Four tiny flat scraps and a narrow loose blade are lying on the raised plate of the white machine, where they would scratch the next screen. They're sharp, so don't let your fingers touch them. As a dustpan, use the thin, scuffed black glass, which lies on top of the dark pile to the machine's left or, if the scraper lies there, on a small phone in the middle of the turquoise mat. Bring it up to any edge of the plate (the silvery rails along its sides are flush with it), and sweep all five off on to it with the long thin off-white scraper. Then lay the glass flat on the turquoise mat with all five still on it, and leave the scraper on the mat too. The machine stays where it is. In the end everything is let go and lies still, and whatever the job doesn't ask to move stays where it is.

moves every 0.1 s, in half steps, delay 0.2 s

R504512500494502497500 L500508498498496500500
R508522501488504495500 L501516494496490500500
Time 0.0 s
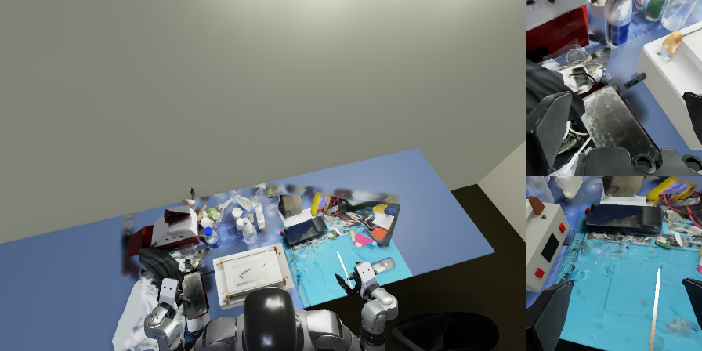C556 R563746319462556573590503544082e569746258 L429750310525558577596496472082e435748248

R510530501484506494492 L501520492496486502500
R512532501485506492492 L499522492496484504500
R512532501485506492492e511480489 L499522492496486504500
R514532501483506492500e513478489 L499522492494486503500e514500483
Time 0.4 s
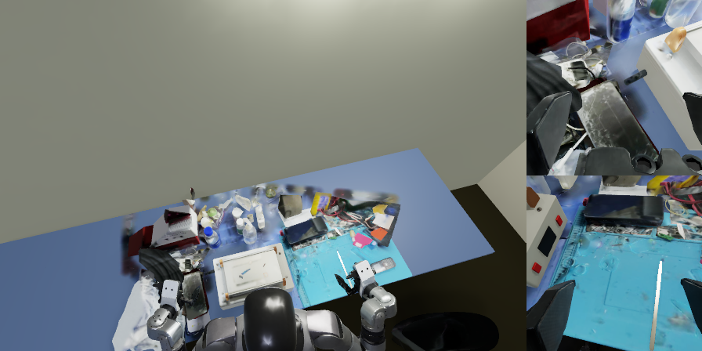C556 R564749319463561570590505543077e570745258 L430752309522559578597495477082e437750247

R508530501484502494493 L499522492494486503500e512498483
R510530503484504494495 L507520493494488499500
R510532501484506494493 L505520492496488500500
R512532501483506492495 L505522492496488502500
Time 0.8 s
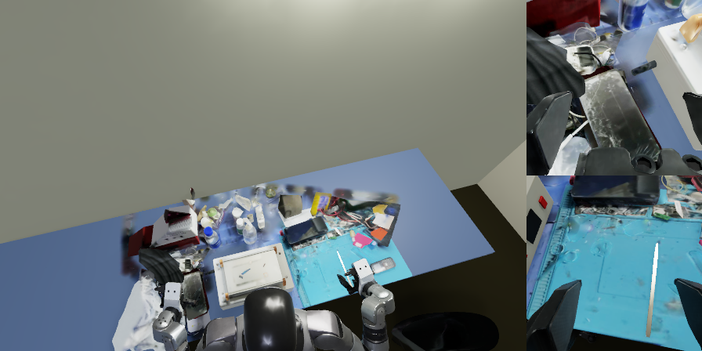C556 R566755319468569565592505540068e571742257 L429756308513562577599496486082e439751245

R514532499485506492493 L503522492496486502500
R516530502485506490500 L501522492494486503500
R514530501485506492494 L507522491494488499500
R516530502485506490500 L507520493496488500500
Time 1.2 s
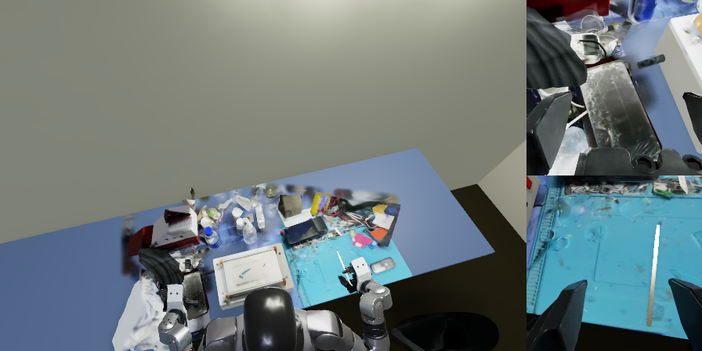C556 R567761319472577558593506537060e573741258 L429760307506565576600496496082e442752243

R516530502483506490493 L507518495498488500500
R516530502485506490495 L506518497498490500500
R516530502485506490493 L509518495498490500500
R516530500485508492500 L507518495496488502500
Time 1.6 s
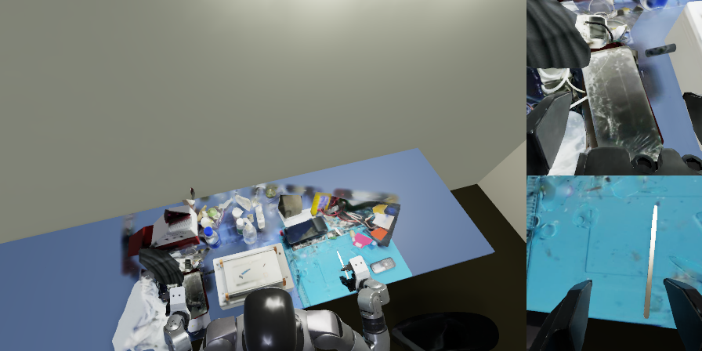C556 R569766319477583551594506534052e574740260 L429764305499567574600496505082e444749239

R516528502485506490494 L507520495496488500500
R516528502485506490500 L508518497498490500500
R512518501491504493500 L504512496498492500500e506486484
R512516501491504493495 L506512497498494500500
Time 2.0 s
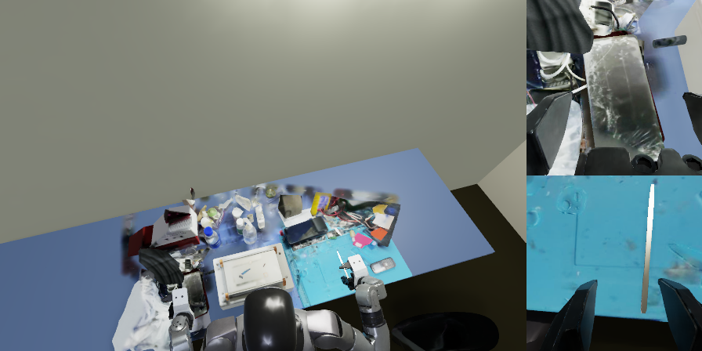C556 R570772319481588543595505530044e575740263 L429768304493569572599497513082e446748236

R512516503491504493495e507490511 L506512499498494500500
R512516503491504493500 L504512496498492500500
R506516501490504497495 L502512496498492500500
R508514503492504495500 L506512497498494500500e503488488
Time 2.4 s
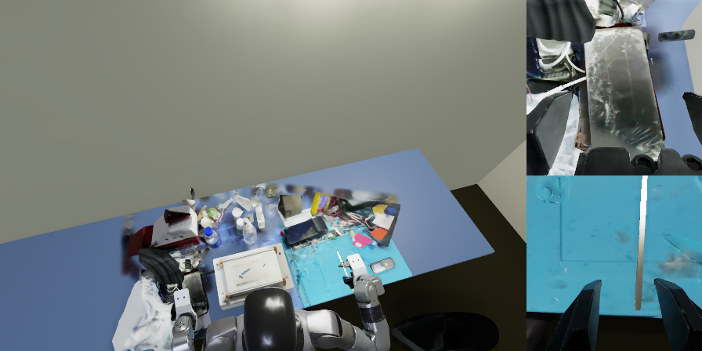C556 R572775319486592537596503527039e575740265 L430771303489571570598497518082e447747234

R510512503492504495500 L504510496498494500500e503486486
R510510503494502495500 L506508497
R510508503494502495500 L504506500500496498500
R510508505497502494500 L502508498500494500500
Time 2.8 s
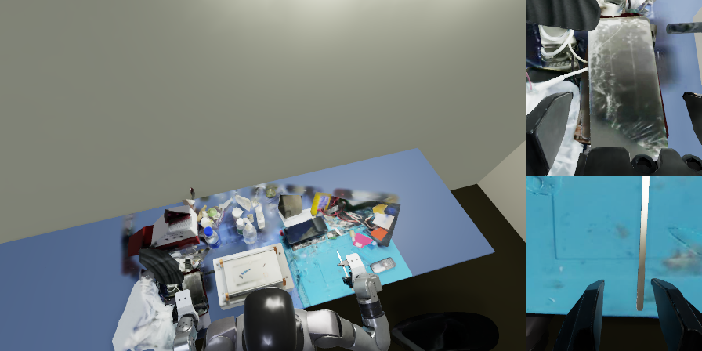C556 R572779319487594532597505526035e576739267 L430773302486572568597498522082e448746233

R512506505497502494500 L500508496498494502500
R512506505497502494500 L502508496498494502500e499488492
R510504505 L500504498e495484489
R510502505498502496500 L504504500500498500500
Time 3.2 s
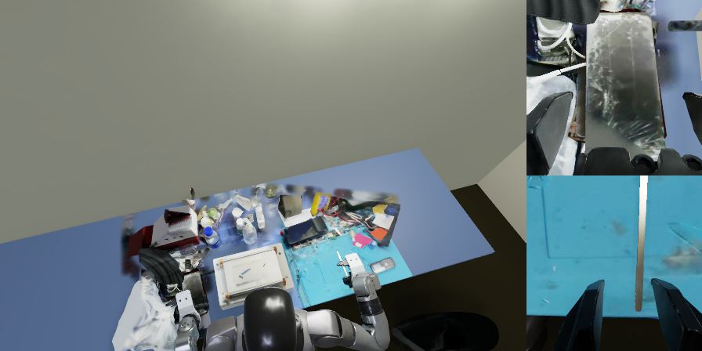C556 R573781319489595529597504525035e576739269 L430774301484572567597498526082e449746232

R510500505 L504502500
R509500507498502496492 L502502498500498500500
R509500507499502494492 L502504498
R509500507499502494495 L502504498500496500500e497488494
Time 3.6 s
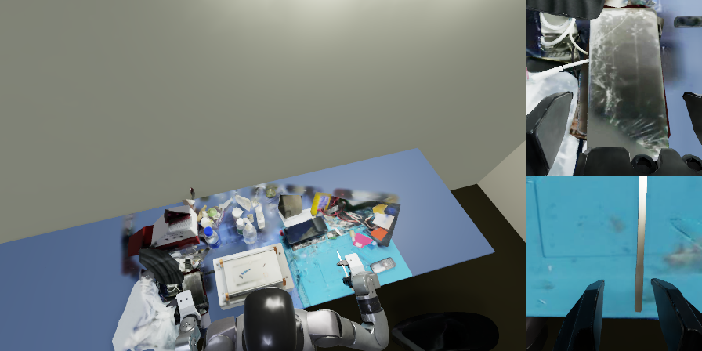C556 R573783319489596526597504524033e576740270 L430775301482573566596499528082e449745231

R510502503499502494500 L500504496e493486493
R510502505 L502504498498496500500
R510502505498502496500 L504504500
R509502507e505490509 L504504498498496498500
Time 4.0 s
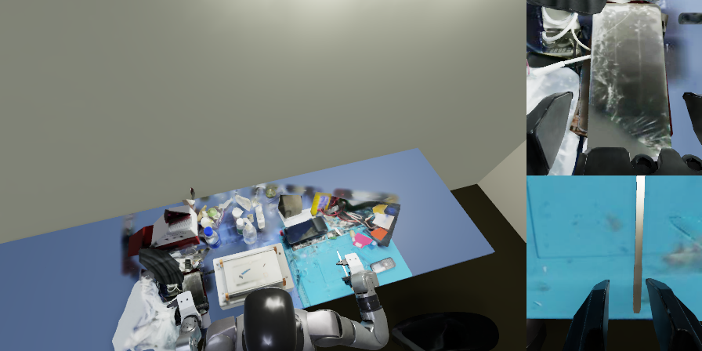C556 R574784319491597524597503523027e576740271 L430776301480573565595499530082e449743231

R507502507498502496500e505488509 L504506498
R501498506 L504504498e496490496
R501496506 Le495488493
R503494506
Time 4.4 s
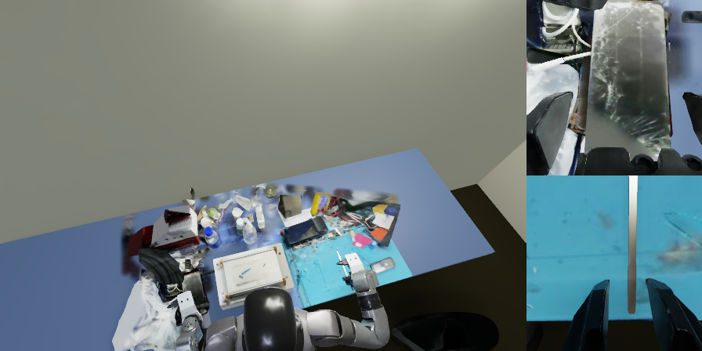C556 R575785319493597522598502522027e576739272 L430777300479574564595499532082e449744231

R505494507 L504496502
R503492506
R503494506
R502494504
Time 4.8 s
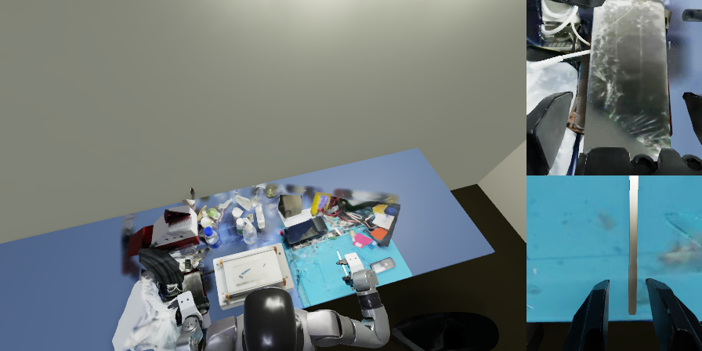C556 R575785319493597522598502522027e576738272 L430777300479574564595498532082e448743230

R502496504
hold
hold
hold
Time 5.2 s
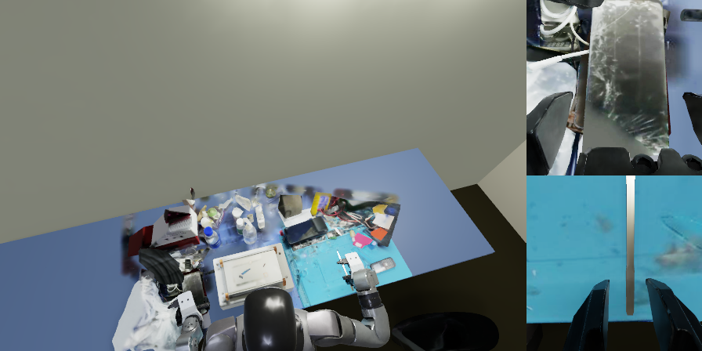C556 R575785319494597522598502522027e576738272 L430777300480574564595498532082e448742230

hold
R500504500 L500506500
R502508500 L500510500
R502512500 L500514500500502502500
R502516498 L498516498
R500516496 L498516498e497488494
R502512496 L498512498e494486495
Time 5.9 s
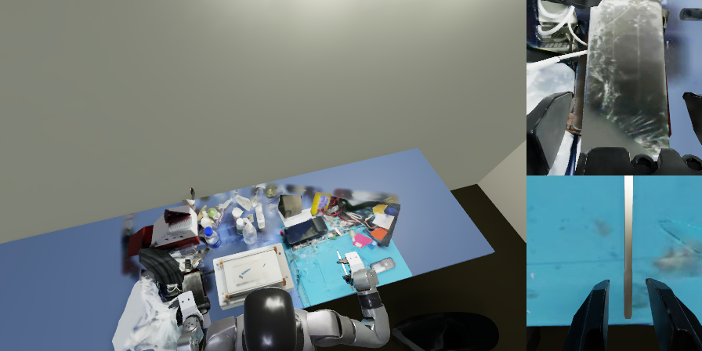C556 R576785320493597524597501522027e576738272 L430778301480573565595499531082e448742230

R502512496 L498510498
R502514496 L498508500
R500514496 L498510500
R500514496 L498512498
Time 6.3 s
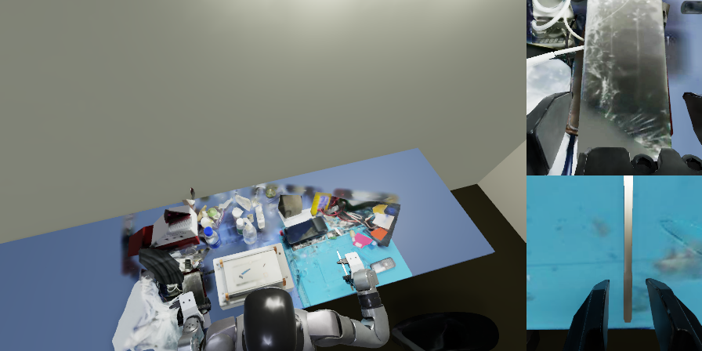C556 R576786320493597523598501522027e576739272 L431780301480573565595499531082e448741229

R500514496 L498512498e494492497
R502514496 L498510500e492490497
R500514496498500500493e504494496 L498510500
R500514496498500500493e504492496 L498510500
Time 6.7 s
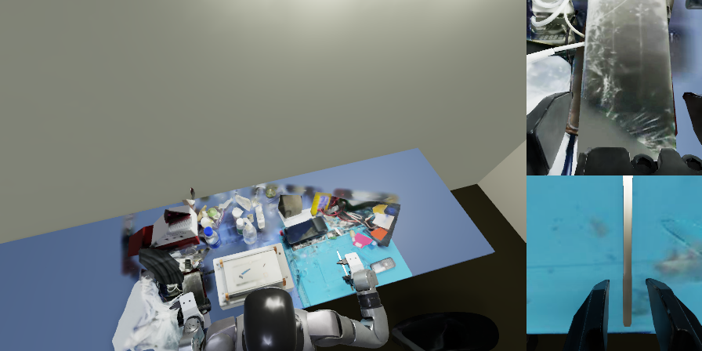C556 R576788320493597523598501522027e576739272 L431781300480574565595499530082e448740229

R495514493 L498510500
R496514496 L498510500
R498510496 L498508500
R499508494498500500480 L498506500500502500478
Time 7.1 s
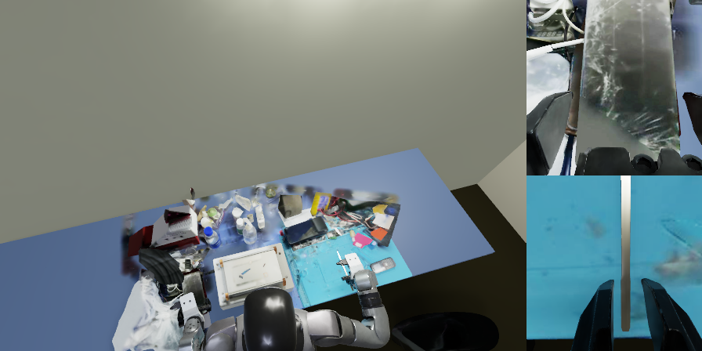C556 R576789321494597524598501522020e576738272 L430782300480574564595499531082e447740229

R499508494498500500480 L500504502500502500478e496496500
R503508494498502498492 L500502500500500500487
R503508492498502500495 L500502500500500500489
R503508492498502500495 L500502498500498500489
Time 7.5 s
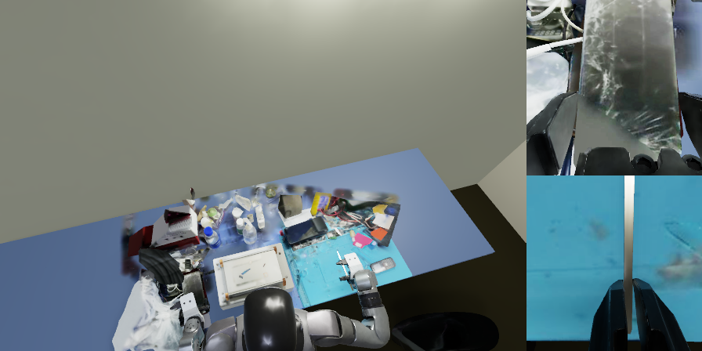C556 R576789321493597524597501523007e576738272 L430783300480574565595499530072e447739229

R503508494498502500495 L500502498500500500489
R503508494
R501508492
R501508494
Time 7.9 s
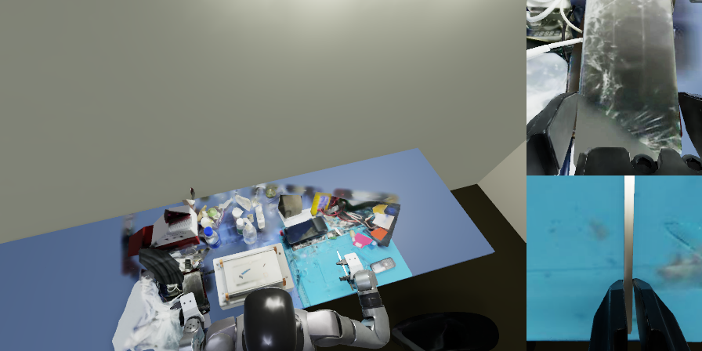C556 R576789321493597524597502523007e576738272 L431783301480573565595499530072e447739229

R501508494
R501508492
R503508492
R503508494
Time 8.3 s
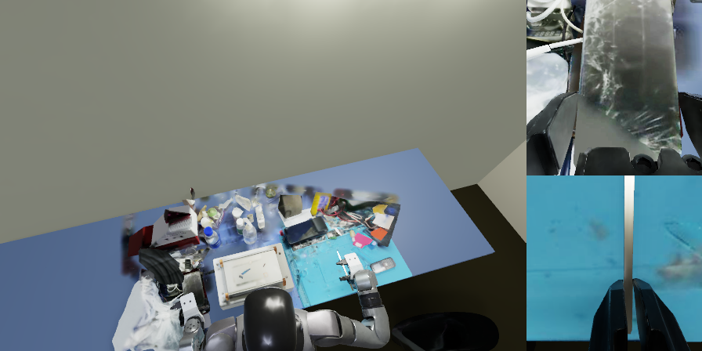C556 R576789321493597524597502523007e576738272 L430783301480573565595499530072e447739229

R501508494
R503508492
R501508494
R503508494
R503508492
R501508492
R501496494 L503500492500502500490
R501484494 L505498486500504500490
R499482494 L505498488
R494476501506500503495 L507496491500506500490
R490472503512500503495 L509496489500506498490
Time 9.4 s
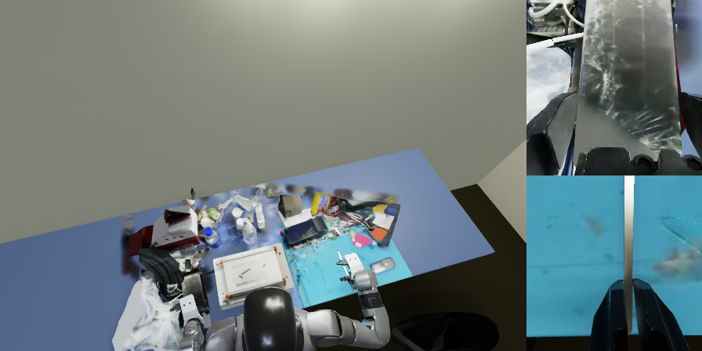C556 R576788320495597523598500522007e576738271 L430783299480573565596500530072e448737228

R487470505514498505495 L509494487500506498490
R483470506514498505495 L509494489502506500490e499472488
R479472508512494505495 L509492489502508500490e499468488
R475474508511492507495e505486488 L511490489504510500490
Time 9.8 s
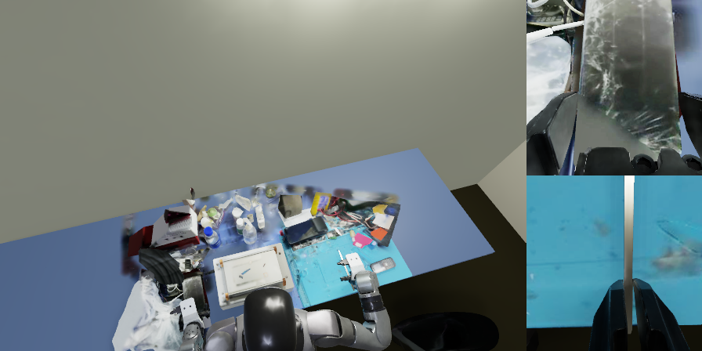C556 R576784320494596528598500522007e577738270 L431783296482574564596499527072e449734226

R471478505507488507495e509480493 L509484493506510501490
R467478507507484509495 L507478495508512501490
R463480510507482509495 L504472504512516501490
R467482507505482509495 L501466510514516503490
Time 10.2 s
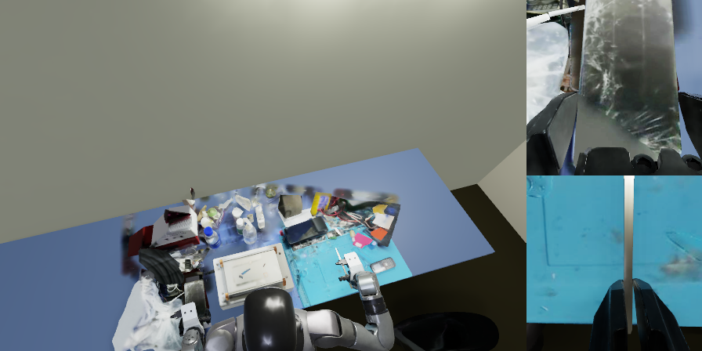C556 R572780321489594532596502527007e578736268 L433783292486575564597499522072e449729223

R469484505503486508495 L499470512514514503490
R471484505503486506495 L497472514512514503490e486474501
R471486505503486506495 L497472514510514503490e482474502
R471484505503484506495e508478501 L496472518510516501490
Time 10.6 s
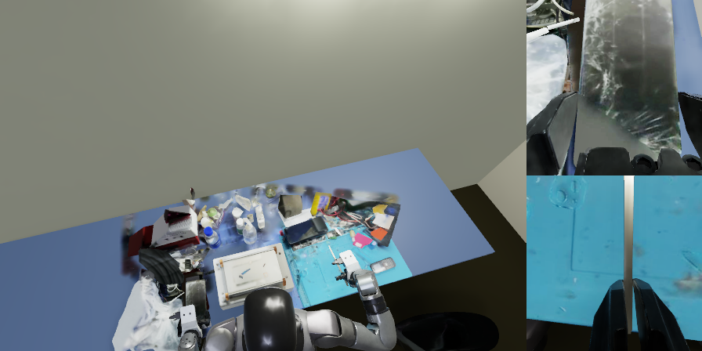C556 R567777322483592534593504535007e579734269 L433779292491572569599499514072e450725222

R469484505503484506495e508476503 L496470520512516499490
R463484504503484508495 L494472523510518499490
R463486504503484510495 L492474523508518499490
R463484504505482509495 L491476525506518499490
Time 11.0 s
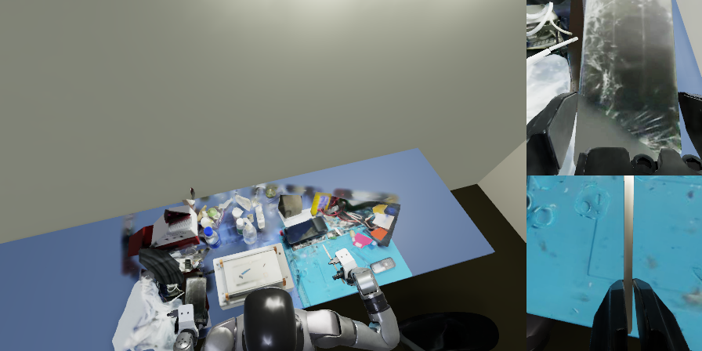C556 R563774323478591534590506544007e580731269 L433776293497570571600499505072e447722223

R465484505503482508495 L489476527508516501490
R465484505503482508495e505480507 L491476527508516501490
R467484505503482508495e505476509 L491474527508516499490e474490516
R465484505503484508495 L491474527508518499490
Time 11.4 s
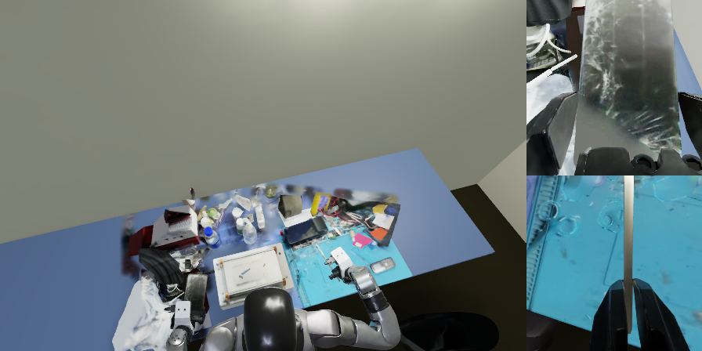C556 R558771324471589534585508552007e580729270 L432773296505570572600499494072e443720225

R465484505503484510495 L489474527508518499490
R465484505503484508495 L487476527508518499490
R466484503503482508495 L489474529508518499490
R472490501501488506495 L492478523508512501490
